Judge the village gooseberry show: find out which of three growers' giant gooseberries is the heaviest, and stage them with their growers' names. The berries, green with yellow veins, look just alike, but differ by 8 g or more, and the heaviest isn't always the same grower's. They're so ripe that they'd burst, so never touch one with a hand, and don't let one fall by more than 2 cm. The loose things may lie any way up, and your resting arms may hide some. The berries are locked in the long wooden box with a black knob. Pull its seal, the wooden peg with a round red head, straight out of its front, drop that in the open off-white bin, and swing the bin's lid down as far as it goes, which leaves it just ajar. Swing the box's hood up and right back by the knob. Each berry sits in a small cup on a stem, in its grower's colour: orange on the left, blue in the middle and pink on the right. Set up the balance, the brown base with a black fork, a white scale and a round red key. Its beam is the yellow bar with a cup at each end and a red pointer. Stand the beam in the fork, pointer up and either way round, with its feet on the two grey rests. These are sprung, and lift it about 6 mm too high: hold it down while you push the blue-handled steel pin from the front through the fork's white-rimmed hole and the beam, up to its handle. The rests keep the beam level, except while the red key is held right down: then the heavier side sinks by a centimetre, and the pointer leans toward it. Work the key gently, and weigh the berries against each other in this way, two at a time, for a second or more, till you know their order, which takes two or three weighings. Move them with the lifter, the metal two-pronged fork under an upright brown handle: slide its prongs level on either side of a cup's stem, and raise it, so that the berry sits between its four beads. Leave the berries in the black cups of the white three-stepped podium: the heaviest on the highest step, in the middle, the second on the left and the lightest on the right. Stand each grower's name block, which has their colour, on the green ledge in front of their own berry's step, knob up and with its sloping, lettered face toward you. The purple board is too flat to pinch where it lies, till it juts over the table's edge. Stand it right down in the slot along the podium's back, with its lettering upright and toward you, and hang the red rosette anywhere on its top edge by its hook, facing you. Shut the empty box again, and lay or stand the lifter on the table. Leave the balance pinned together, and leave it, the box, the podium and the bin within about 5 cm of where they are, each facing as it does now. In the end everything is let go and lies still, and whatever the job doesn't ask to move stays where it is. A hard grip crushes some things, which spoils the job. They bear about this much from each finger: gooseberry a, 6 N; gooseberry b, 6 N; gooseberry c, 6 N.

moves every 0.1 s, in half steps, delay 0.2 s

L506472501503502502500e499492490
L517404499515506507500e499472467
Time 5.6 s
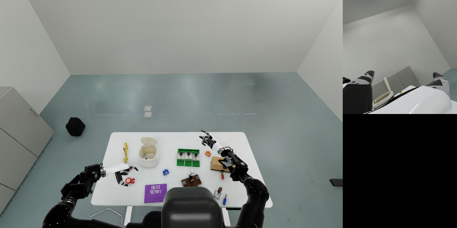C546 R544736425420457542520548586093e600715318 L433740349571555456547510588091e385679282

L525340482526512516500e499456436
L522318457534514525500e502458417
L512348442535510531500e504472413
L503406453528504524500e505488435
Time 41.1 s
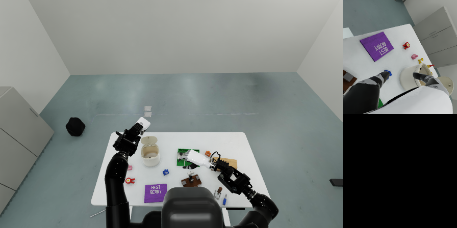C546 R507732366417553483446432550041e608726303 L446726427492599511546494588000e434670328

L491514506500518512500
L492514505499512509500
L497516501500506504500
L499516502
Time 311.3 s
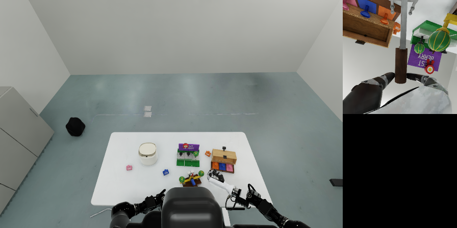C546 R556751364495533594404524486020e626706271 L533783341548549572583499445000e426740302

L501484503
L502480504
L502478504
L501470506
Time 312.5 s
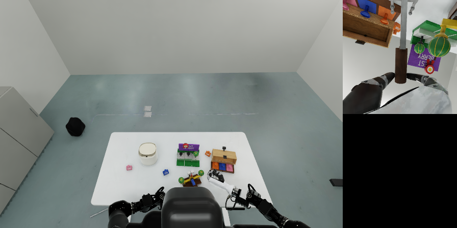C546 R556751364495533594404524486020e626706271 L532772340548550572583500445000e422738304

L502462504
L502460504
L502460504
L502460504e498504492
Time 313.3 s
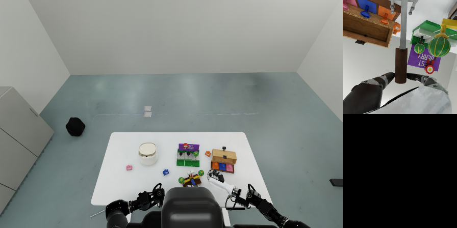C546 R556751364495533594404524486020e626706271 L532761341548550572583500445000e420737304

L502460504
L502460504e505508491
L502458504e506512487
L504474493
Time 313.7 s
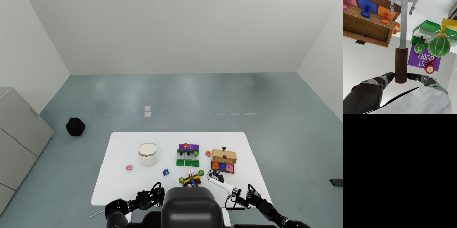C546 R556751364495533594404524486020e626706271 L532755342547550573584501445000e420736304

L505472496
L503468499
L503472502
L502484504e506508494
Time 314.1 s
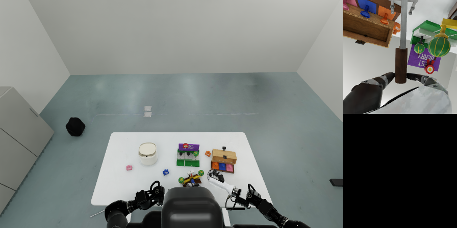C546 R556751364495533594404524486020e626706271 L532751340548550572583500445000e420737303

L501490503e505508491
L504492498
L503490499
L502490501
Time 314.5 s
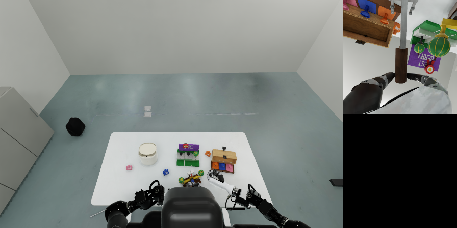C546 R556751364495533594404524486020e626706271 L532750341548550572583500445000e421738303

L502492501
L502494501
L502496501
hold
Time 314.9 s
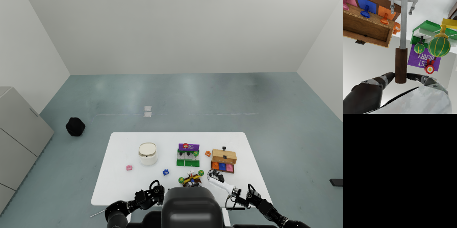C546 R556751364495533594404524486020e626706271 L533749341548549572583499445000e421738303

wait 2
L494500506498496499500e497502493
L477502521499486494500e489508479
L451510538500474493500e480516457
L422520551498464492500e470520435
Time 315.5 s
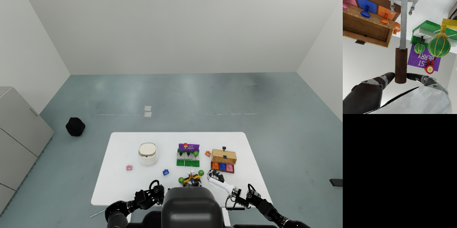C546 R556751364495533594404524486020e626706271 L531748343546548575586497448000e420739300

L394530555498456492500e464520417
L367538552500448496500e460514400
L346544541503444499500e459506391
L333544524504446505500e461496384
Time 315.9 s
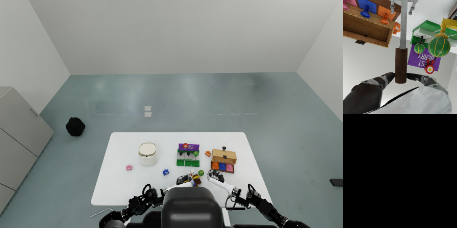C546 R556751364495533594404524486020e626706271 L514750355528543586596493473000e415742288

L328544505507448511500e465484385
L334536487509454515500e469474390
L348526472510460518500e474466397
L370518463509468520500e479462412
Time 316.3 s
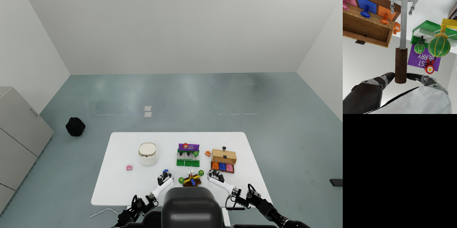C546 R556751364495533594404524486020e626706271 L476755361486534593599498515000e407740265

L396510462507476519500e483462428
L428506468505484515500e489468449
L460504478501492510500e494480468
L483504490e497490486
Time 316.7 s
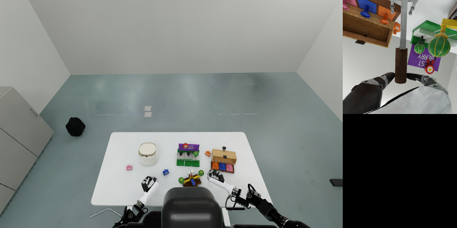C546 R556751364495533594404524486020e626706271 L454755356465523591594508534000e404734251

L496504495
L499504497
hold
hold
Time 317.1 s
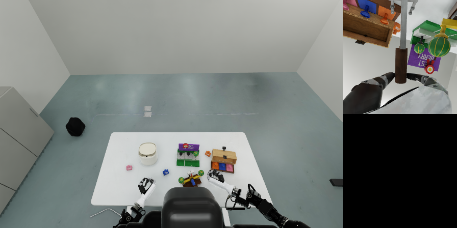C546 R556751364495533594404524486020e626706270 L452756355464523590593510535000e403732248

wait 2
R497498486501500503490
R492496471501498506490
R479494450501496510490
R473494441500496512490
R476498448498496511490
R472496469500496512490
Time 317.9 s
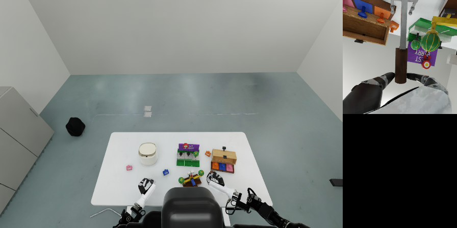C546 R553749356491531595403517485020e626704268 L452756354464523590593510535000e403732248

R467494485502496513490
R466490493502496513490
R473490495502496513490
R477492495501496510490e493530489
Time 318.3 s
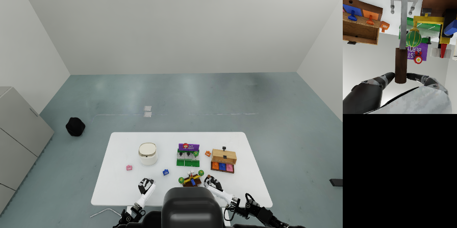C546 R548748352487529595402510483020e626706266 L452756354464523590593510535000e403732248

R483498501501498506490e492530490
R490500505500500504490
R490500508
R489500510501498503490
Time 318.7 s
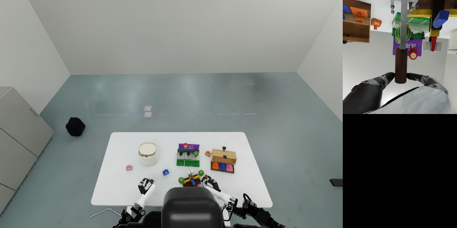C546 R544747352483528595402505481020e625711266 L452756354464523590593510535000e403732248

R489500507501498506490
R495500504
hold
hold
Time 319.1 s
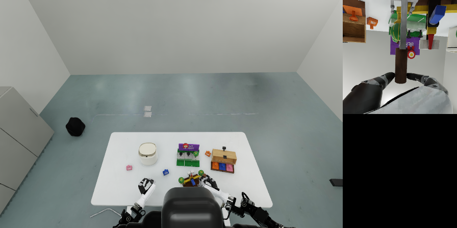C546 R542747353481527595402502480020e624713266 L452756354464523590593510535000e403732248

hold
R500502504
R499502509
R499502516
R500502523
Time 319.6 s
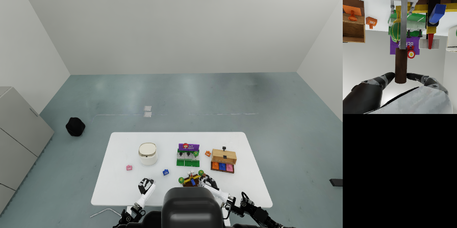C546 R542747354481527595402502480020e624715267 L452756354464523590593510535000e403732248

R498500527501502498490
R499500525
R497500520
R499500516
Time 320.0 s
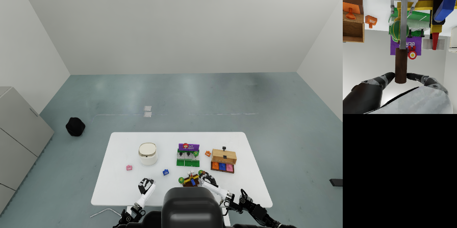C546 R541747359482526595402503481020e623717269 L452756354464523590593510535000e403732248

R499500513
R501502514
R499502513
R500502512
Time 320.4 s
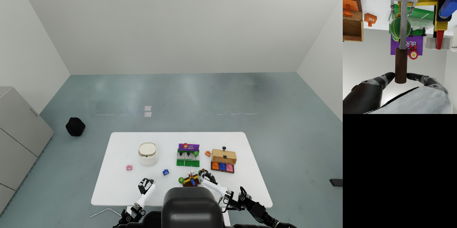C546 R541747362482526595402503481020e622719271 L452756354464523590593510535000e403732248

R499500509
R500502504
R501502503
hold
